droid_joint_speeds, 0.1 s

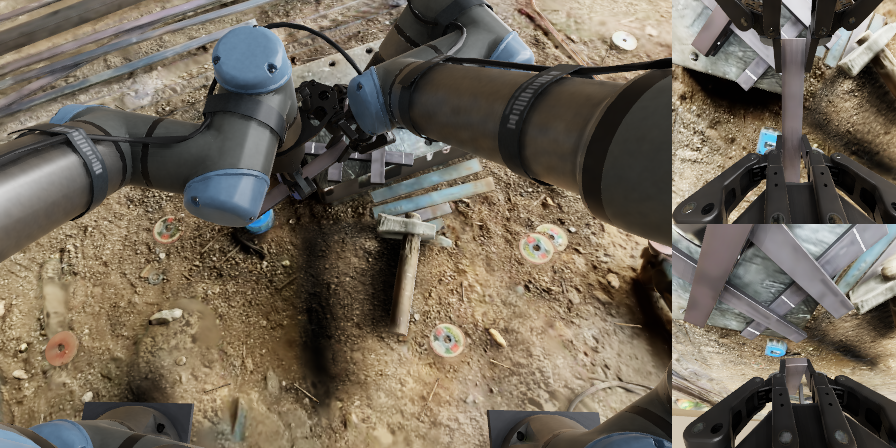R joints -60 -117 -104 -54 128 77, 480 9 82, -37 50 -78, -78 -63 -4, 25. L joints -100 -95 -127 -43 89 40, 418 87 81, 7 -3 -100, -78 -63 -4, 25. Camera 74 0 748, 38 2 -93, 2 -100 -1

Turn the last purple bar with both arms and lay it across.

[-0.35, 0.11, -0.47, 0.85, 0.07, 0.81, 1.00, -0.20, -0.44, 0.58, -0.25, 0.00, 0.78, 1.00]
